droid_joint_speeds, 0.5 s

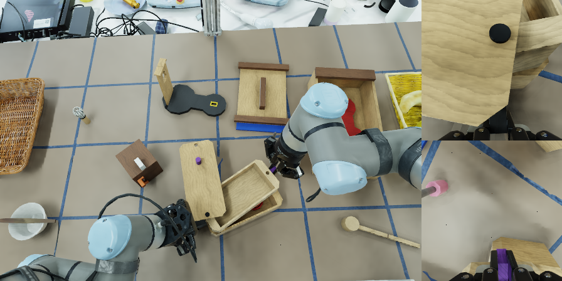R joints 95 -83 123 -127 -82 62, 411 -157 85, -9 15 -99, -84 -54 0, 13. L joints -101 -98 -157 -1 67 57, 271 79 21, 15 -43 -89, -95 -33 0, 18. Camera 174 -3 817, 41 3 -91, -3 -100 -4

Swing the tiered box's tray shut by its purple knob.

[-0.04, -0.09, 0.10, -0.02, 0.02, 0.11, 1.00, 0.00, 0.00, 0.00, 0.00, 0.00, 0.00, 1.00]
